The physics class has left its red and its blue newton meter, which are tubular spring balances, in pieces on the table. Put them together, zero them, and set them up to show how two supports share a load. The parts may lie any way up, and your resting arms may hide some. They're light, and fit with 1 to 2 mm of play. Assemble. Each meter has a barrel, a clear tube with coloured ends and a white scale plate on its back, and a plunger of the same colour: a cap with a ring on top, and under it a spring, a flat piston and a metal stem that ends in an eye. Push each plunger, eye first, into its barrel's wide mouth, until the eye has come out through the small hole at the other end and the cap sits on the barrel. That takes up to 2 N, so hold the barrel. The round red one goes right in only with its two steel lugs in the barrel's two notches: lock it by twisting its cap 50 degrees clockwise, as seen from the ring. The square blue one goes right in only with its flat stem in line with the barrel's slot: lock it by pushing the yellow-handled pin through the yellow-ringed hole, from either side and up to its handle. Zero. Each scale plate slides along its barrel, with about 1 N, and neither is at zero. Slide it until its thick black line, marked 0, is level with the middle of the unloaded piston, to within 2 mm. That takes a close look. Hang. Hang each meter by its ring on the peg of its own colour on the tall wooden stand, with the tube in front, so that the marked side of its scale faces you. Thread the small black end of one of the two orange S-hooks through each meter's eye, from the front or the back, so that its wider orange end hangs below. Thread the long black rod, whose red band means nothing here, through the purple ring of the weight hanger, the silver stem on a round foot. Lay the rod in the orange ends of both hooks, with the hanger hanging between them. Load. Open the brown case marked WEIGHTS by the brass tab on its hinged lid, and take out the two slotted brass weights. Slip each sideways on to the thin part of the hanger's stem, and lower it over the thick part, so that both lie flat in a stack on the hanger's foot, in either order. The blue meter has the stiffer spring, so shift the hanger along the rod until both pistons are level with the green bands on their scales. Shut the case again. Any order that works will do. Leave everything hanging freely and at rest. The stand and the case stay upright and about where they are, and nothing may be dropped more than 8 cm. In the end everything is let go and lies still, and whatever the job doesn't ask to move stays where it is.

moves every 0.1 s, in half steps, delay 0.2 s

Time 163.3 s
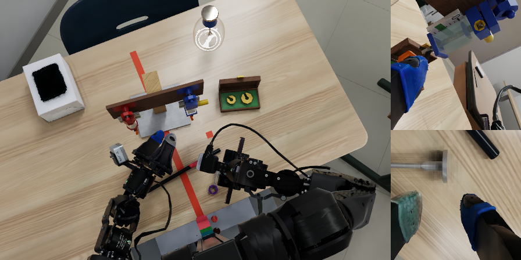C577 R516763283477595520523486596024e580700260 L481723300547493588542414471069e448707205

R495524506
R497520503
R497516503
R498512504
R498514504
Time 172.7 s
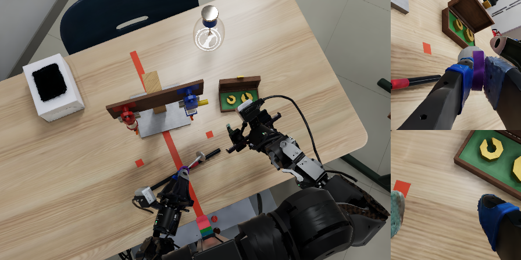C577 R524755316456571555581504559048e583700250 L490745281528517595558419498006e456706193

R545534550511520501500 L514498504496514518494
R545534551511518501500 L514500504495516520494
R546534548511518501500 L514500504495516520494
R529520529506512501500 L518500504494518523494
R508508510 L522502504492522527494
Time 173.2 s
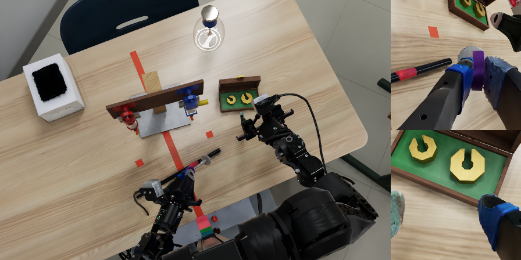C577 R536764327465565568589500546048e579703251 L494747281536528589571429494006e453705194

R497498503 L523500506492524527494
R496496505 L523498508494522528494
R497498503 L521498507494522528494
R498498504 L523500508494522528494
L522500510494522528494
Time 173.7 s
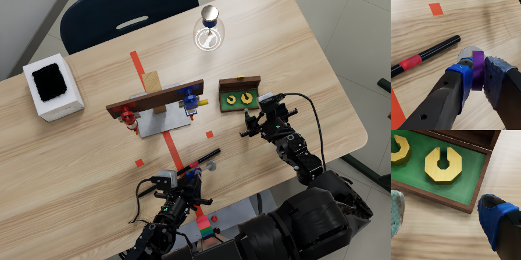C577 R538766330467564570590500543048e577704252 L499749281542546578584447485006e450706199

L524496509495522526494
L524494509495522526494
L524496511494522528494
L525496512494522528494
L525496512494522528494
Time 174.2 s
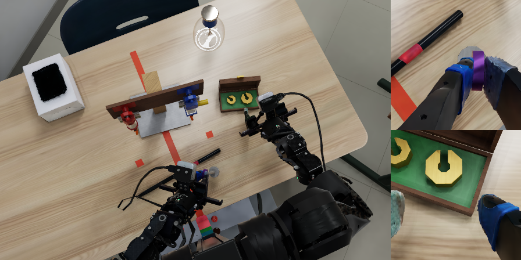C577 R538765330467563570590500543048e577704252 L505752280542566563591470471006e449708207

L527496513495524526494
L525498512495524526494e525514547
L524496520496516529494e538518546
L524500520493510530494
L528508515490514537494
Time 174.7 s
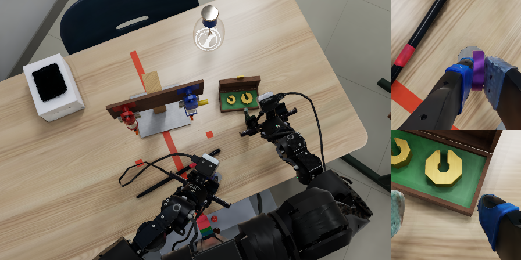C577 R538765330467563570590500543048e577704252 L510753280540577549586486451006e450709216

L535516516488520545494e569524565
L535522516488520545494e574526558
L535528516488520545494
L535534516488518545494
L535540516488518545494e585530546
L535546516488518545494e588530543
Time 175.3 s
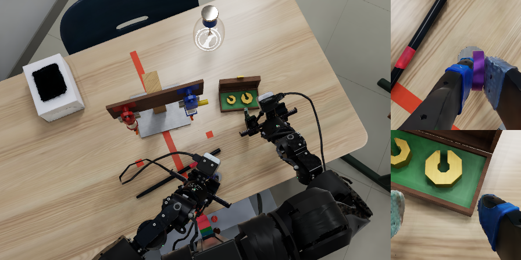C577 R538765330467563570590500543048e577704252 L510753280540578548586487450006e450709217

L535552516488518545494
L535552516488518545494
L535552516488518545494e594532541
L535552516488518545494e593532538
L536550517488518545494
L535550516489516543494
L535550516489516543494e591532537
L535550516489516543494e591532537
L535550516489516543494
L535550516489516543494
L535550516489516543494e591532537
L533550515489516543494e591532537
L535550516489516543494
L535550516489516543494
L535550516489516543494e591532537
L500500500500500500494
hold
L499490502
L499490502
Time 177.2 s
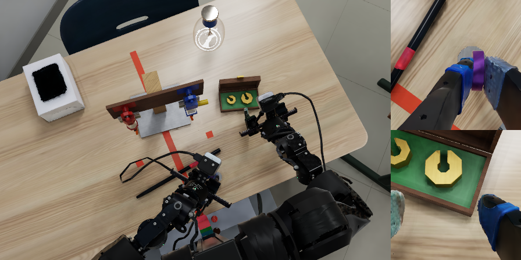C577 R538765330467563570590500543048e577704252 L510753280540578548585487449007e450709217

L501492503
L502494501
L502496501
L502496501
L502496501
L502496501
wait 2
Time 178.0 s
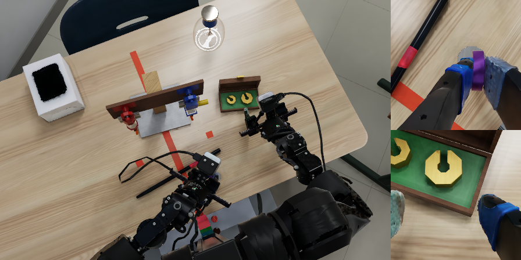C577 R538765330467563570590500543048e577704252 L510752280539578548586488450007e450709218

hold
L505502504499500506494
L506506505496502514494
L514508513496500518494
L515512520497494521494e549520523
L513512519498490519494e552522515
L517520521496492522494
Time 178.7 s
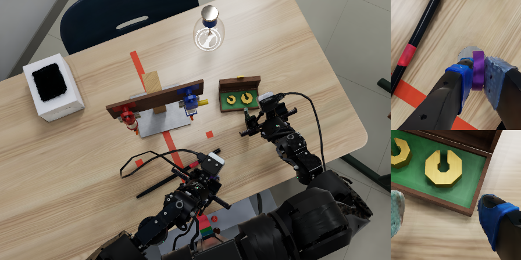C577 R538765330467563570590500543048e577704252 L510753279538581544583491445007e450709220

L519524522496492527494
L519528522496492529494e575528519
L519532522496492529494e577530514
L520538523496492529494
L520544523496492529494
L520546523496492527494e585532506
L520546523496492527494e585532506
L520546523496492527494
L520546523496492527494
L520546523496492527494e585532506
L520546523496492527494e585532506
L520546523496492527494
L520546523496492527494
L520546523496492527494e585532506
L520546523496492527494e585532506
L520546523496492527494
L520546523496492527494
L520546523496492527494e585532506
L520546523496492529494e585532506
L500500500500500500494
hold
L499490502
L497492501
L501492503
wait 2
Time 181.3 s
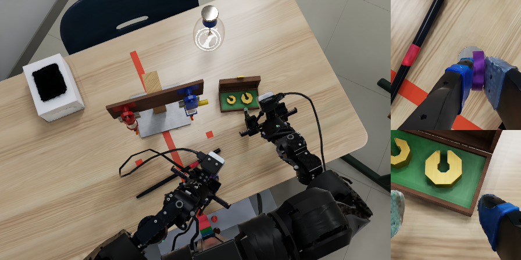C577 R538765330467563570590500543048e577704252 L510752279537582544583492445007e449709221

L497498505501508503494
L495498511499516506494
L490502517499526511494
L484506521501530516494e503498523
L483512518501528516494e507502519
L489512519500522513494
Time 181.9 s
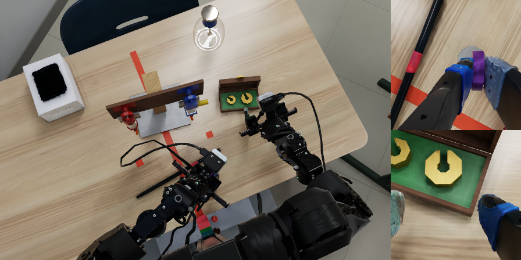C577 R538765330467563570590500543048e577704252 L510751281539583539576495435007e449708224

L499518511498514508494
L505518509500506504494
L509520500
L507518499e521512488
L503518497e520512485
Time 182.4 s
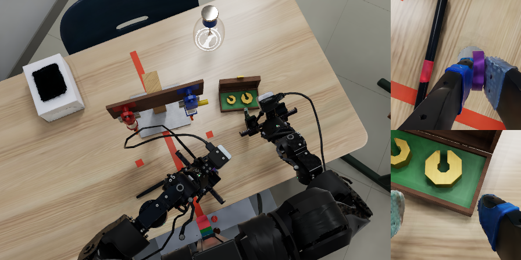C577 R538765330467563570590500543048e577704252 L510754283538586534568500427007e451709227

L502522496
L497524497
L495522497
L495514497
L497510497
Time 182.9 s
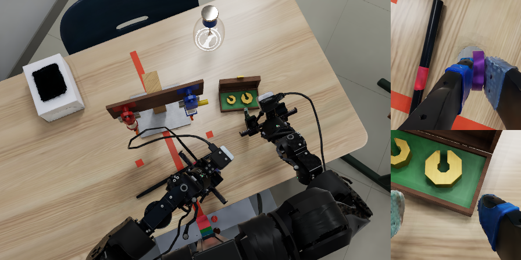C577 R538765330467563570590500543048e577704252 L511758284538586535568500427007e454710226

L497508497
L495508497
L495508497
L495508497
L496504498
hold
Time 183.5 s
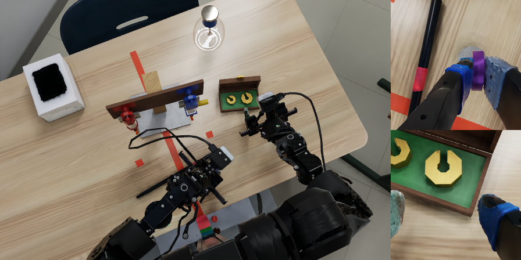C577 R538765330467563570590500543048e577704252 L511758283538586534567500426007e454710226

hold
L501506498499502502494
L504510500
L504510500
L506506501502502501494
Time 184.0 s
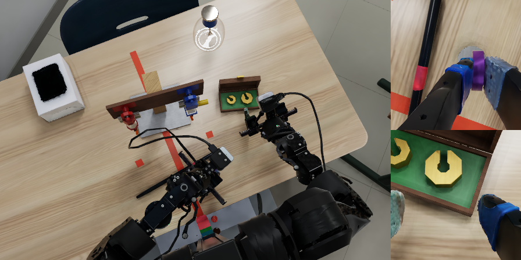C577 R538765330467563570590500543048e577704252 L511760283537587533567500426007e454711226

L504506500
L503506499e511506490
L502506496e511506490
L500506496
L500504496
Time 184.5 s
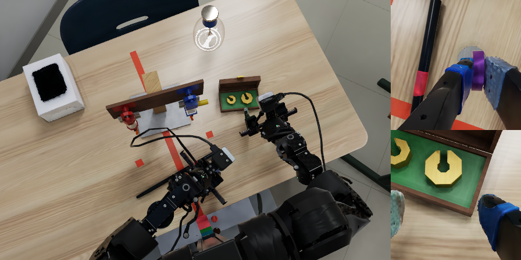C577 R538765330467563570590500543048e577704252 L512760284537586535566502425007e456711226

L500504496
L500504496
L500504496
L500504496
L500504496
L499504497
L499504497
L499504497
L499504497
L497504497
L497504497498500499522
L499504497498500499522
L501500498500500500517
L502492505
L502492505
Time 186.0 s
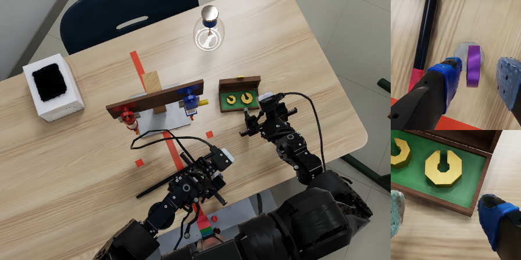C577 R538765330467563570590500543048e577704252 L512762283537587533566501425027e457712225

L500494504
L500496504
L489478499
L481460493
L470456488502500501500
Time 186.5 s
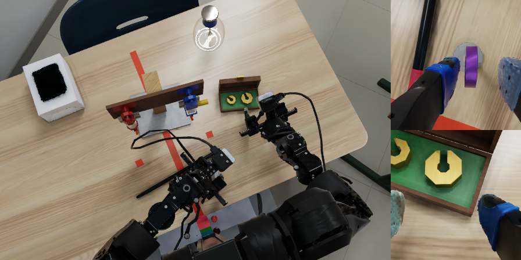C577 R538765330467563570590500543048e577704252 L512761283537587533566501425027e456711224

L461464484501502503500
R495510511500498500500 L444494488495506506500
R487520523500494500500 L431520492493510510500
R485522524 L430528499495506511500
R485522517 L431530497493506510500
